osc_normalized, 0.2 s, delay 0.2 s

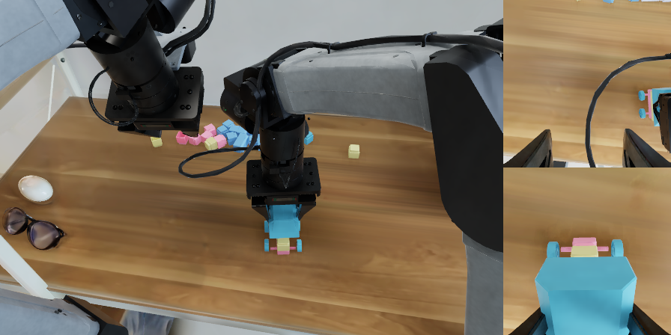R 249 14 69, -1 -1 -100, 13 -99 1, 44. L 252 155 236, 39 3 -92, 6 -100 0, 47. Camera -108 -13 554, 67 13 -73, 13 -99 -6

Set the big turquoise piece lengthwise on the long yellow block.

[0.000, 0.004, -0.023, 0.000, 0.000, 0.000, 0.22, 0.000, 0.000, 0.000, 0.000, 0.000, 0.000, 0.03]
